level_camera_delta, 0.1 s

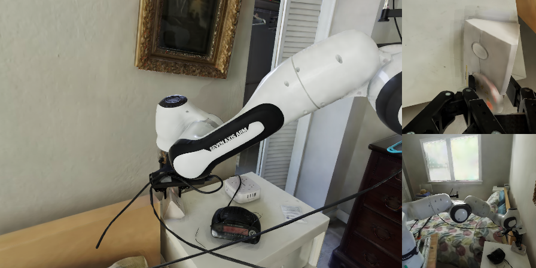R -80 443 661, -5 95 30, -98 2 -21, 43. Camera 492, 1 33 94, 100 -3 0

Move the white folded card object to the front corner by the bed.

R499500501498500501459
